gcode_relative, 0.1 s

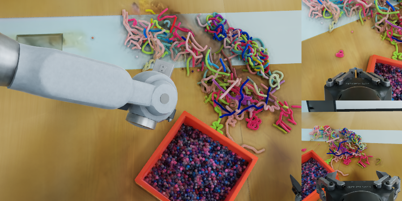R 293 -342 169, 77 22 -60, 26 -97 -2, 102. L 426 24 99, 24 -6 -97, -24 -97 0, 5. Camera 114 15 1009, 35 3 -94, 10 -100 0

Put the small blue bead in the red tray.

T2 G91 G1 X-11.1 Y-8.4 Z-2.1 A-0.1 B0.2 C0.1 S0.0
